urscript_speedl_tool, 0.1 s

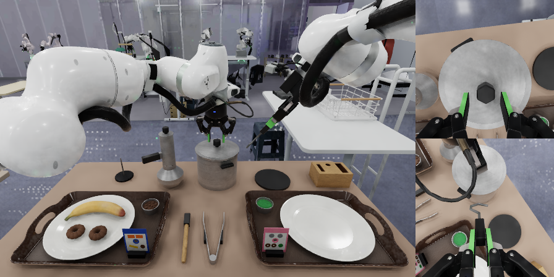R 200 265 664, -49 82 30, 51 0 86, 17. L 27 366 761, 3 97 25, 99 1 -14, 50. Camera 555, -1 43 90, 100 2 0

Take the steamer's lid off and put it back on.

speedl(in_tool([0.000, 0.000, 0.000, 0.00, 0.00, 0.00]), a=5) # right
rq_move(255) # right
speedl(in_tool([0.004, 0.002, 0.023, 0.00, 0.00, 0.00]), a=5) # left
rq_move(112) # left
